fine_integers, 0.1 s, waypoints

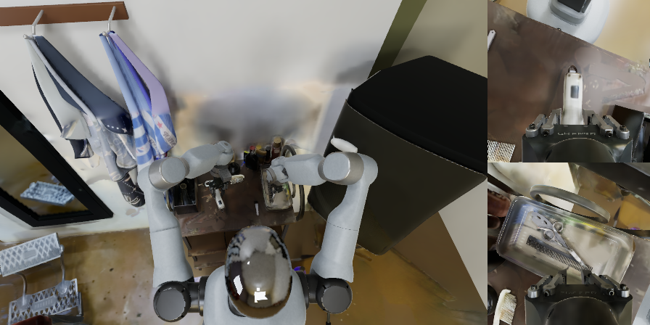R 517 -149 82, 21 0 -98, -89 -41 -19, 23. L 498 125 71, -17 9 -98, -38 91 15, 36. Camera -140 37 1277, 57 -3 -82, -6 -100 0
51661,-14857,8233,-25272,16440,-2705,2282,49792,12458,7087,5945,-29240,-1907,3560

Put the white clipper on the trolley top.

52886,-16231,5701,-29605,9684,-432,2318,48562,12047,4398,1347,-29276,-1730,0
